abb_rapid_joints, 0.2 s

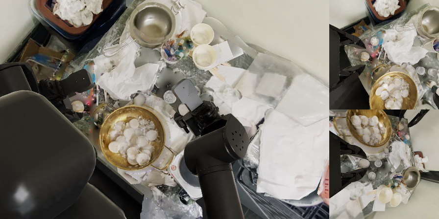R joints -26 -29 58 -94 5 45 44, 380 -45 74, 8 44 -89, 98 -18 0, 39. L joints 29 25 -15 -127 -3 74 -13, 195 215 41, 21 -12 -97, -49 -87 0, 58. Camera 133 -174 1351, 16 14 -98, 64 -77 0
T_ROB_R: MoveAbsJ [-25.8,-28.9,57.7,-93.6,5.1,45.4,44.4], vmax, fine, tool0;
T_ROB_R: g_MoveTo 38.6;
T_ROB_L: MoveAbsJ [28.9,24.7,-15.0,-126.9,-3.1,73.5,-13.4], vmax, fine, tool0;
T_ROB_L: g_MoveTo 57.5;

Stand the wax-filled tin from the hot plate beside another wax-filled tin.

T_ROB_R: MoveAbsJ [-29.3,-27.7,60.9,-87.7,6.4,39.6,47.2], vmax, fine, tool0;
T_ROB_R: g_MoveTo 33.1;
T_ROB_L: g_MoveTo 56.6;
